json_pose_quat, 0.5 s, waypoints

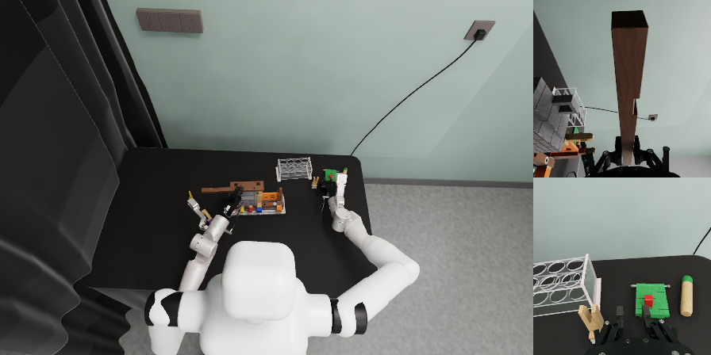R 642 -307 68, 94 7 -33, 5 -100 -7, 24. L 473 82 238, 91 -42 1, -1 0 100, 14. Camera -137 -11 1309, 53 0 -85, 3 -100 3
{"right": {"position": [0.642, -0.307, 0.068], "rotation": [0.044, -0.815, -0.002, -0.578], "gripper": 0.024}, "left": {"position": [0.473, 0.082, 0.238], "rotation": [0.597, 0.595, 0.376, 0.385], "gripper": 0.014}}

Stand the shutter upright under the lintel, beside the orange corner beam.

{"right": {"position": [0.670, -0.330, 0.033], "rotation": [-0.019, -0.807, 0.025, -0.590], "gripper": 0.025}, "left": {"gripper": 0.000}}
